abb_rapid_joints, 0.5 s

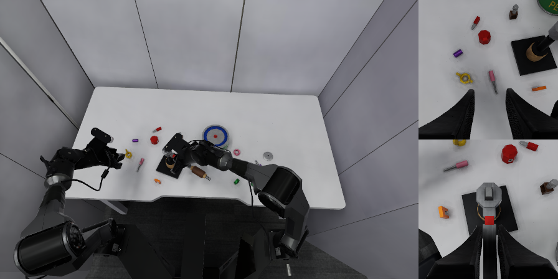R joints 53 111 -78 7 29 -10, 283 91 124, 28 46 -84, 85 -53 -1, 14. L joints 24 67 -39 -40 49 76, 269 307 176, 50 -29 -82, -50 -87 1, 32. Camera -89 -22 936, 50 -1 -87, 2 -100 2
T_ROB_R: MoveAbsJ [53.3,111.3,-78.2,6.7,29.2,-9.8], vmax, fine, tool0;
T_ROB_R: g_MoveTo 13.9;
T_ROB_L: MoveAbsJ [23.7,67.0,-38.6,-40.1,48.9,75.6], vmax, fine, tool0;
T_ROB_L: g_MoveTo 31.8;

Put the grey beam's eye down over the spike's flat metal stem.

T_ROB_R: MoveAbsJ [53.1,112.5,-76.8,8.1,26.8,-11.1], vmax, fine, tool0;
T_ROB_R: g_MoveTo 0.0;
T_ROB_L: g_MoveTo 31.5;
